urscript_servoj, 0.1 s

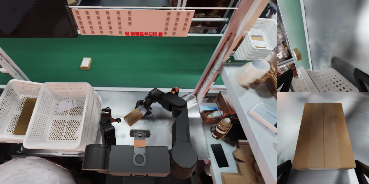R joints -71 10 99 -46 8 69 -57, 440 -2 31, -52 62 -58, 77 64 0, 99. L joints 5 3 3 133 -127 -81 35, 381 241 104, 82 3 -58, -58 2 -82, 99. Camera -149 6 1176, 57 1 -82, 2 -100 1
servoj([-1.2470, 0.1688, 1.7247, -0.8056, 0.1404, 1.2023, -0.9867]) # right
rq_move(2) # right
servoj([0.0827, 0.0468, 0.0502, 2.3242, -2.2144, -1.4217, 0.6170]) # left
rq_move(3) # left

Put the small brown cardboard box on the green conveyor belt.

servoj([-1.2341, 0.1467, 1.7594, -0.8009, 0.0900, 1.1779, -0.9797]) # right
